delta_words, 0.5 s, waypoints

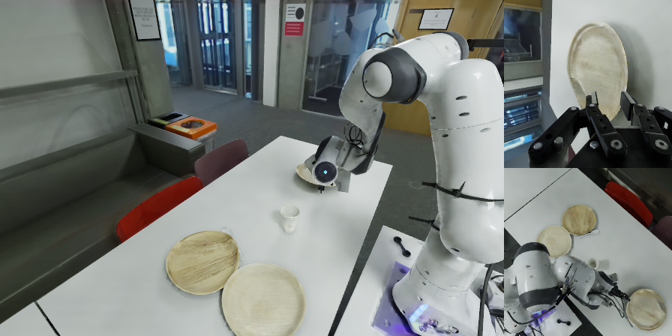R 332 614 945, 26 56 79, -15 83 -54, 37. Camera 717, 0 52 86, 100 -1 0

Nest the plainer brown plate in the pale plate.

R right 3 down 28 away 5 tipnear 1 ccw 6 tipleft 2 close 1
